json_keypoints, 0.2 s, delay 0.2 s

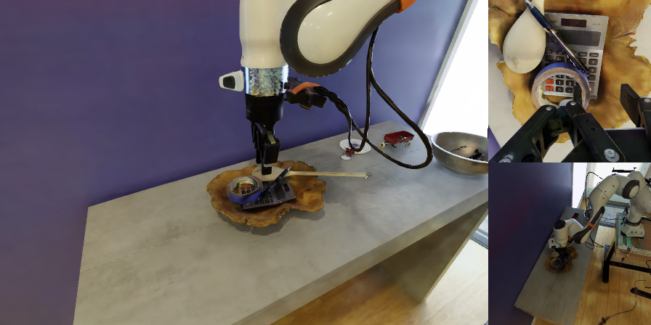R 524 488 140, 0 0 -100, -95 30 0, 46. Camera 146 739 442, 74 -39 -54, -49 -87 -4
{"arm": {"points": [524.7, 487.8, 260.4, 555.3, 477.8, 140.2, 492.9, 497.8, 140.5]}}

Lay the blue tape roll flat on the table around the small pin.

{"arm": {"points": [540.7, 519.1, 232.1, 571.0, 508.1, 111.9, 509.2, 530.1, 112.2]}}
